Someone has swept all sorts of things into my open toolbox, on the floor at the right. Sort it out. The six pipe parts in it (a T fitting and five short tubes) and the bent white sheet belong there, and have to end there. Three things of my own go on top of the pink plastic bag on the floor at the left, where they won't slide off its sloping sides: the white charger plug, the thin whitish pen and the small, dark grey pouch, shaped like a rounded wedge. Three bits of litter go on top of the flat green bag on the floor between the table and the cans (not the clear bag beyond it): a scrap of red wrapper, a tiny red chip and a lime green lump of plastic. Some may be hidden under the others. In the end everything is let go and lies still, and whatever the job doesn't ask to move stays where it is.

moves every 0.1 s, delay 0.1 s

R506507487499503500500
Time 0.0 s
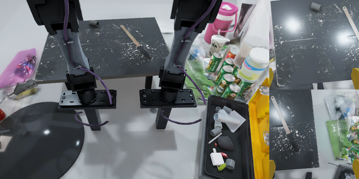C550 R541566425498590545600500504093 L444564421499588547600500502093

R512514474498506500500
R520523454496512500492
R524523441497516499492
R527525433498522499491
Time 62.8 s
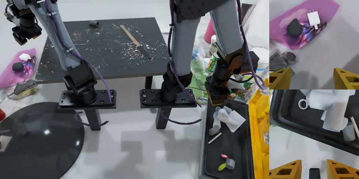C550 R580649357510599496504495400026 L373633436455584530558502581049

R489500437498529508500 L577472470499525496506
R503502432496524508500 L578476468498525495500
R515518443495511508505 L573482469497523495500
R519532455494499507505 L568486470497522494500
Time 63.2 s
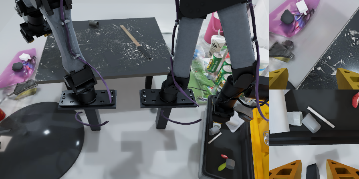C550 R579650337501600494466495406027 L392623427461584538573502569056

R509538476495494505500 L559490474497519494505
R502535486496495502500 L553493476497517494505
R500526489496497499500 L545496481498514495500
R496522491496498500500 L538498485499512496500
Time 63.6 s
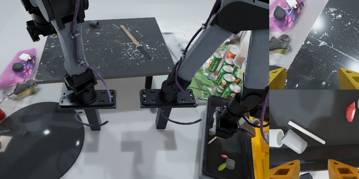C550 R582662330494600494468492406031 L404617421466584542581503559060

R491519494497498502500 L530502489499510496500
R486516496498498503500 L524504491499508495500
R484512498498499504500 L521505493499507495500
R483509499499499505500 L520505494499507495500
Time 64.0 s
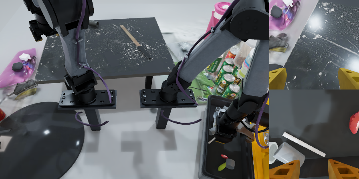C550 R583667329496600493468492406031 L408616419468584544583503555060

R484505499499499505500 L519504494499506496500
R485503499498499504500 L519504494499506496500
R486502499498498504500 L518504494499506496500
R486502499498498504500 L518504494499506496500
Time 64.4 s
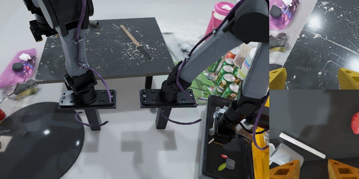C550 R583669329495600493467492406031 L408616419469584543584503555060

R485502500499498504500 L518504494499506496500
R484502500499498504500 L518504495500506496500
R484502500499498505500 L518504495500506496500
R484502501499499505500 L516503495500505496500
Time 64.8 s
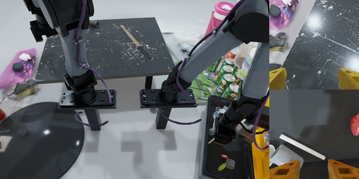C550 R583669329496600493468492406031 L409616418470585544584502554060

R484502501499499505500 L514502497500504497500
R484502501499499505500 L513502497500504497500
R484501501499499505500 L513501497500504497500
R484501501499499505500 L512501497500504497500
R484502501499499505500 L512501497500504498500
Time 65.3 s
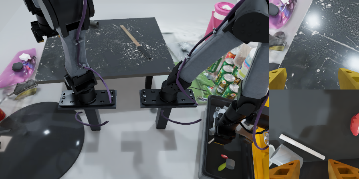C550 R583669329496600493468492406031 L410616418471585544585502553060

R484502501499499505500 L512501497500504498500
R484502501499499505500 L512501497500503498500
R484501501499499505500 L511501497500503498500
R484501501499499505500 L511501497500503498500
R485501501499499504500 L511501497500503498500
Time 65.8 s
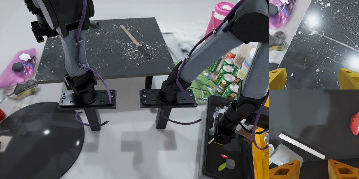C550 R583669329496600493468491406031 L410616418471585544585502553060

R487501500499499504500 L511501497500503498500
R488501500499499504500 L511501497500503498500
R489501500499499503500 L510501497500503498500
R489500500499499503500 L510501496500503498500
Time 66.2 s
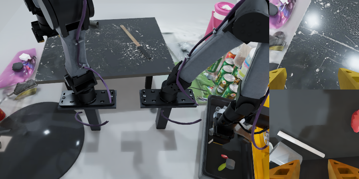C550 R582669329495600492468491406031 L410616418471585544585502553060

R489500500499499503500 L509501497500503498500
R489500500499499503500 L509502497500503498500
R490500500499499503500 L509502498500503498500
R490500500499499503500 L508502498500503498500
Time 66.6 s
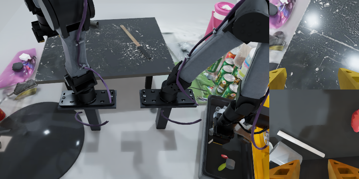C550 R581669329494600492468491406031 L410616418471585544585502552060

R492500499499499503500 L508501498500503498500
R493500499 L508501498500503498500
R493500499 L508501498500502498500
R493500499 L508501498500502498500
R493500500 L508501498
R493500500 L507501498
R493500500 L507501498
R493500500 L506501498
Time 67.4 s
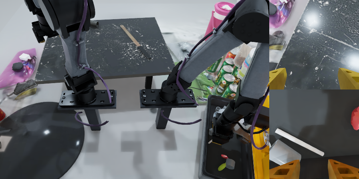C550 R581669329494599492468490406031 L411616418472585544585501552060

R493500500 L506501499
R494500500 L506501499
R495500500 L505501499
R496500500 L504501499
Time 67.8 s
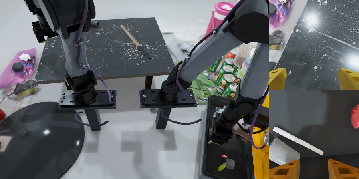C550 R580669329493599491469490406031 L412616417473586544586501551060

R496499500 L503501499
R497499501 L503501499
R497502498500500501500 L503501499
R497504496499499500500 L503501499
R496506495499499500505 L503501499
R496508496499499500505 L503500500
R498509496 L502500500
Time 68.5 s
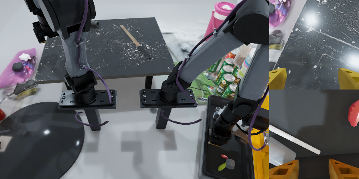C550 R579670328492599491469489405034 L412617417473586544586501551060

R500509497
R500508499499501499500
R500508502
R501506506
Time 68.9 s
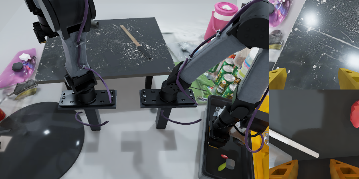C550 R578672327492599490470488405035 L412617417473586544586500551060

R501505511
R501505510
R500507507502500500500
R498508503
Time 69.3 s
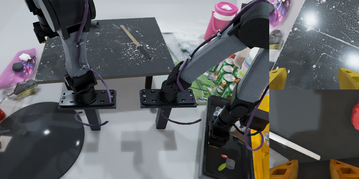C550 R579673327492599488470486406035 L412617417474586544586500551060

R498509501
R497510501503500500500
R497510501503499500500
R499508501503498500500
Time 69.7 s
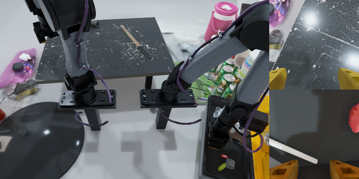C550 R579674326493599487469486406035 L412617417474586544586500551060

R499507501503497500500
R501506500502497500500
R502506499502497499500
R503506499501496499500
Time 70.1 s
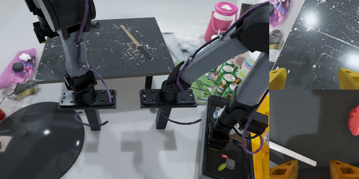C550 R579675326494599488470487406035 L412617417474586544586500551060

R504506498500494499500
R506506497500489500500
R507506496499484500500
R509506495499478500500
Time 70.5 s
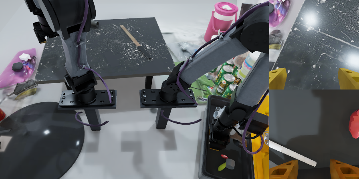C550 R579675325495599488474487404035 L412617417474586544586500551060

R511506494498475500500
R511505494498473500500
R510505494498473500500
R509506495497472500495
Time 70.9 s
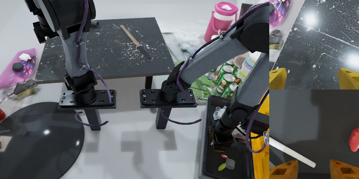C550 R582675324498599487495487401035 L413617417474586544586500551060

R508506496497473500495
R507505497497473501494
R506505497496473501500
R505505498496473502500
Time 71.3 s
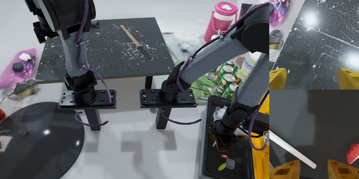C550 R584675324501599486519486403029 L413617417474586544586500551060

R505505498495473502500
R503506499496475502495
R502506499497476502495
R501506499498481501495
